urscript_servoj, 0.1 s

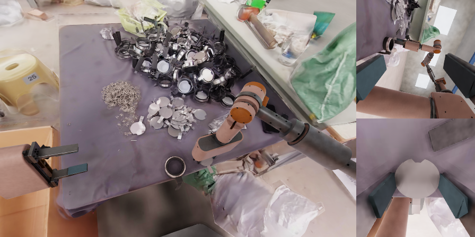R joints 142 -92 -141 -55 36 93 35, 455 -107 12, 0 0 -100, 9 -100 0, 55. L joints -108 -77 87 -61 -96 95 -4, 485 270 157, 5 -100 -7, 25 -6 97, 76. Camera 307 117 575, 49 -25 -83, -27 -96 13
servoj([2.4697, -1.6002, -2.4547, -0.9579, 0.6368, 1.6297, 0.6192]) # right
rq_move(76) # right
servoj([-1.8842, -1.3462, 1.5235, -1.0642, -1.6837, 1.6572, -0.0669]) # left
rq_move(6) # left

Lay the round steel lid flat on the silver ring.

servoj([2.4824, -1.5951, -2.4435, -1.0021, 0.6436, 1.6779, 0.6338]) # right
rq_move(90) # right
rq_move(7) # left
